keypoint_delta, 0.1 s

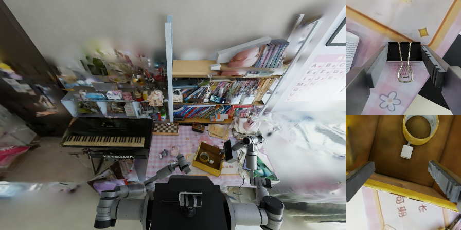R 370 1055 525, -35 93 9, 16 -3 99, 66. L 92 1168 469, 19 98 10, 47 0 -88, 39. Camera 1203, -1 72 70, 100 2 0

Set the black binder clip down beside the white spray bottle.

R500500500499500496501500505 L500503500490501517506500486
